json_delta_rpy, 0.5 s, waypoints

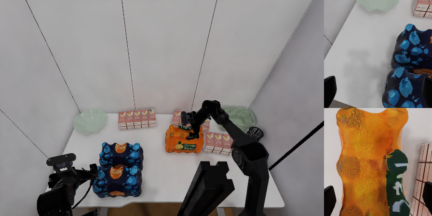R 423 -113 171, 10 34 -93, 100 -3 9, 99. L 147 347 271, 65 21 -73, 29 -96 -2, 100. Camera -115 51 891, 70 -2 -72, 0 -100 3

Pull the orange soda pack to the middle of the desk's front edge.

{"right": {"position": {"x": -3.2, "y": 2.7, "z": -23.2}, "rotation": {"roll": -0.5, "pitch": 1.5, "yaw": -0.5}, "grip": 1.00}, "left": {"position": {"x": 0.0, "y": 0.0, "z": 0.1}}}
